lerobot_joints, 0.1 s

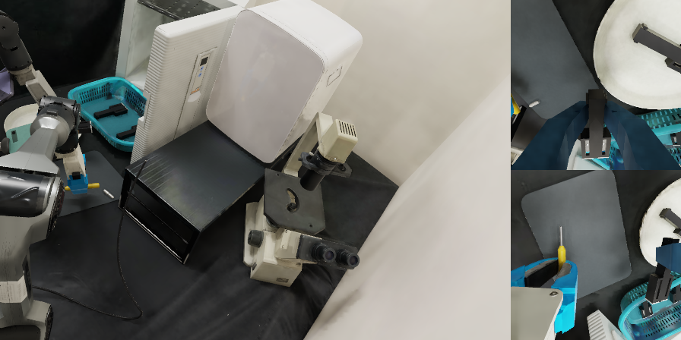R joints 46 96 -73 -1 58 32, 300 -32 53, 21 9 -97, 49 85 18, 10. L joints -7 92 -77 -20 69 -16, 347 135 98, 23 -29 -93, 53 84 -13, 15. Camera -108 -560 879, 71 23 -67, 57 -75 35
{"right_j1.pos": 46.2, "right_j2.pos": 95.8, "right_j3.pos": -73.3, "right_j4.pos": -1.1, "right_j5.pos": 58.4, "right_j6.pos": 31.7, "right_grip.pos": 7, "left_j1.pos": -7.4, "left_j2.pos": 91.6, "left_j3.pos": -77.0, "left_j4.pos": -20.4, "left_j5.pos": 68.9, "left_j6.pos": -16.4, "left_grip.pos": 10}

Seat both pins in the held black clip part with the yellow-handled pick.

{"right_j1.pos": 49.2, "right_j2.pos": 101.4, "right_j3.pos": -77.1, "right_j4.pos": 0.5, "right_j5.pos": 68.0, "right_j6.pos": 27.4, "right_grip.pos": 4, "left_j1.pos": -11.3, "left_j2.pos": 102.3, "left_j3.pos": -91.5, "left_j4.pos": -10.9, "left_j5.pos": 68.0, "left_j6.pos": -36.8, "left_grip.pos": 7}
